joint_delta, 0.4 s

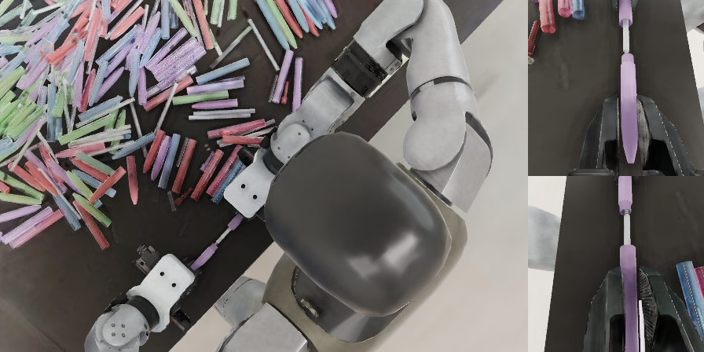R joints -62 -47 90 -28 51 26 1, 142 39 16, -3 71 -70, 100 5 0, 10. L joints 5 74 -27 -10 -23 -14 -50, 136 133 11, 3 -76 -65, -100 -5 2, 10. Camera 38 99 1057, 12 -11 -99, -70 -71 0

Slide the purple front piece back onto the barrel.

R503498500503496496505493 L497498498491502512504493
